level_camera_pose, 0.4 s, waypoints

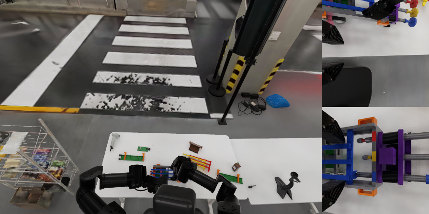R 135 1313 518, -24 97 1, -3 0 -100, 70. L 54 1274 376, 51 86 -1, -2 0 -100, 34. Camera 1398, 2 72 69, 100 -3 0
R534828379476597501497500400070 L513818344551586499498500400034

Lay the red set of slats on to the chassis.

R534825379476597501497500400091
